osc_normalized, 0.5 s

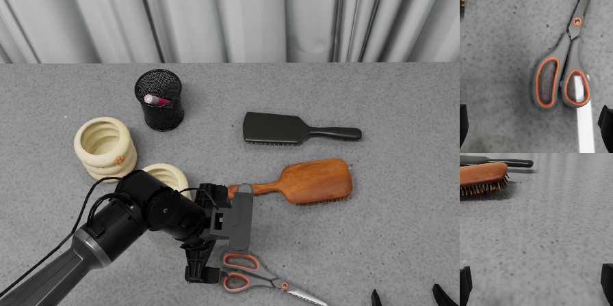R 171 -296 41, 94 10 -33, 10 -99 0, 100. L 247 12 106, 7 -40 -91, -99 10 -12, 99. Camera -1 -4 861, 48 1 -88, 0 -100 -1

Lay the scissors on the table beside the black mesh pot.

[0.000, 0.000, 0.000, 0.000, 0.000, 0.000, -1.00, -0.030, -0.002, -0.006, 0.002, 0.001, -0.034, -1.00]
